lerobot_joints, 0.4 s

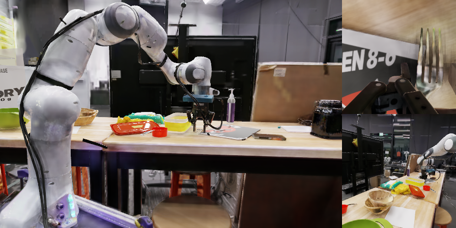R joints -15 24 -8 -98 5 123 -28, 610 -252 8, 0 0 -100, -4 100 0, 46. Camera -390 -577 229, 89 43 -14, 44 -90 2
{"j1.pos": -15.4, "j2.pos": 24.4, "j3.pos": -8.2, "j4.pos": -98.5, "j5.pos": 5.3, "j6.pos": 123.0, "j7.pos": -28.4, "grip.pos": 52}

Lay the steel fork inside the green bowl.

{"j1.pos": -15.5, "j2.pos": 23.9, "j3.pos": -8.1, "j4.pos": -98.9, "j5.pos": 5.2, "j6.pos": 122.9, "j7.pos": -28.4, "grip.pos": 52}
